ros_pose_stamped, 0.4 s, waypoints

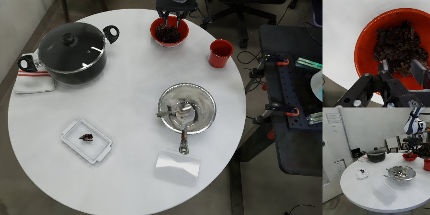R 543 -304 87, 0 2 -100, 100 1 0, 40. Camera 539 467 814, 3 -46 -89, -100 -7 1
pose: {position: {x: 0.5429, y: -0.3037, z: 0.0875}, orientation: {x: -0.704, y: -0.710, z: -0.006, w: 0.007}}
gripper: {position: 0.0403}

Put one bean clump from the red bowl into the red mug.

pose: {position: {x: 0.5301, y: -0.3011, z: 0.0337}, orientation: {x: -0.755, y: -0.656, z: 0.006, w: 0.004}}
gripper: {position: 0.0400}
